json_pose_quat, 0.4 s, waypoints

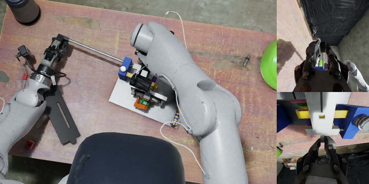R 483 -4 111, 0 0 -100, 24 97 0, 12. L 515 319 108, 97 -24 -1, 1 -1 100, 17. Camera 181 -15 1303, 15 2 -99, 15 -99 0
{"right": {"position": [0.483, -0.004, 0.111], "rotation": [0.001, 0.120, 0.993, -0.001], "gripper": 0.012}, "left": {"position": [0.515, 0.319, 0.108], "rotation": [0.551, 0.563, 0.436, 0.435], "gripper": 0.017}}

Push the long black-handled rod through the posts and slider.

{"right": {"position": [0.483, -0.005, 0.111], "gripper": 0.000}, "left": {"position": [0.476, 0.163, 0.105], "rotation": [0.551, 0.564, 0.436, 0.433], "gripper": 0.000}}
